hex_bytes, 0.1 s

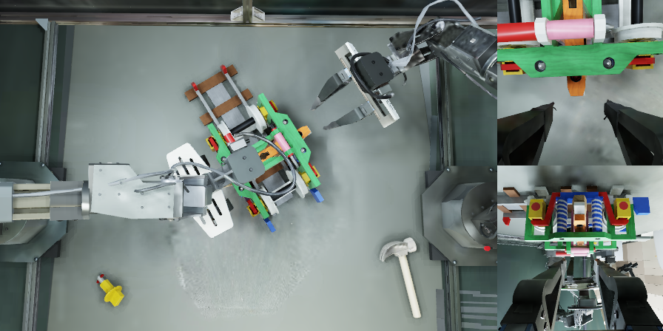R 137 685 175, -74 50 -44, 51 0 -86, 35. L -60 723 50, 18 97 14, 48 4 -87, 45. Camera 845, 1 99 13, 100 -1 0

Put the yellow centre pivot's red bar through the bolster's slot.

8008008008008008007617FB8017FE800800800527
